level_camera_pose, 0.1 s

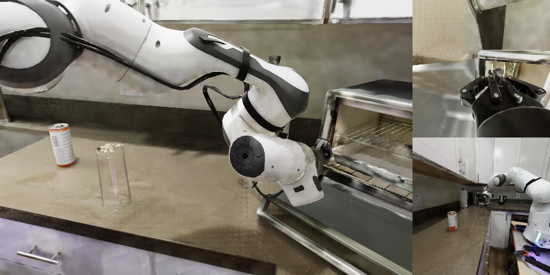R 307 330 640, 69 37 62, 29 -93 23, 7. Camera 426, 0 37 93, 100 0 0
R577582410569537562529407523007

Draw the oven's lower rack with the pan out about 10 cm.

R573583407569537563530407523000
